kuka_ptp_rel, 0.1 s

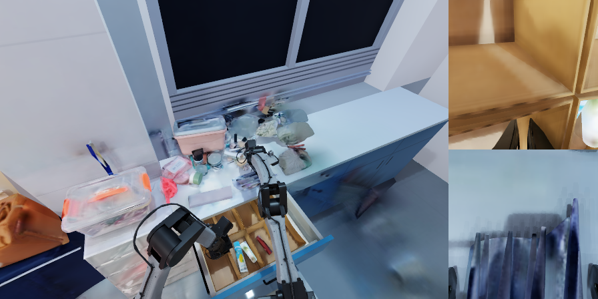R joints 3 162 154 -70 27 67, 571 -276 15, 20 -44 -87, -91 -41 -1, 98. L joints -44 124 51 -2 8 -65, 239 -36 -104, 8 -28 -96, 33 -90 29, 10. Camera -83 -31 886, 70 -3 -71, -7 -100 -2

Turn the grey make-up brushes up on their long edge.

R: PTP_REL {A1 0.01, A2 -0.19, A3 -0.43, A4 0.33, A5 0.00, A6 -0.03}
R: GRIP(62.2)
L: PTP_REL {A1 -0.40, A2 0.76, A3 1.67, A4 -1.03, A5 -0.08, A6 -0.35}
L: GRIP(9.1)
